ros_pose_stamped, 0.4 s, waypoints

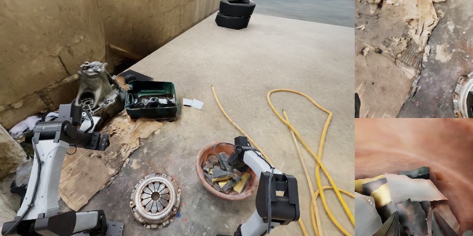R 360 -340 55, 24 -16 -96, -53 -85 1, 32. L 270 351 304, 45 -1 -89, -2 -100 -1, 98. Camera -83 -19 882, 68 4 -73, 10 -99 3
right_pose: {position: {x: 0.3603, y: -0.3402, z: 0.0546}, orientation: {x: 0.951, y: -0.270, z: 0.142, w: 0.046}}
right_gripper: {position: 0.0320}
left_pose: {position: {x: 0.2704, y: 0.3510, z: 0.3042}, orientation: {x: -0.973, y: 0.012, z: -0.232, w: 0.000}}
left_gripper: {position: 0.0982}

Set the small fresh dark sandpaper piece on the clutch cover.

right_pose: {position: {x: 0.3622, y: -0.3393, z: 0.0470}, orientation: {x: 0.952, y: -0.270, z: 0.137, w: 0.044}}
right_gripper: {position: 0.0330}
left_pose: {position: {x: 0.2703, y: 0.3509, z: 0.3043}, orientation: {x: -0.973, y: 0.012, z: -0.232, w: 0.000}}
